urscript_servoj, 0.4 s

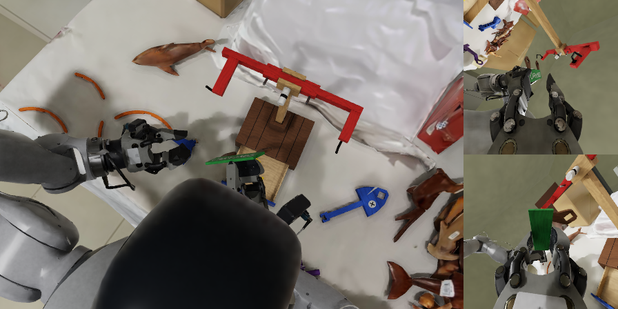R joints -38 -51 -11 -121 -7 7 -53, 304 72 262, 63 69 37, 68 -25 -69, 35. L joints 73 6 -21 -131 -110 -34 -38, 287 186 227, 66 -75 0, 58 51 64, 27. Camera 122 -30 1221, 19 12 -97, 54 -84 0
servoj([-0.6720, -0.8888, -0.1968, -2.1088, -0.1174, 0.1260, -0.9289]) # right
rq_move(181) # right
servoj([1.2763, 0.0987, -0.3594, -2.2882, -1.9142, -0.5961, -0.6563]) # left
rq_move(198) # left

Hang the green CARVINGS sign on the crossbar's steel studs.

rq_move(255) # right
servoj([1.3432, -0.1362, -0.2956, -2.2368, -2.0444, -0.6007, -0.8592]) # left
rq_move(199) # left
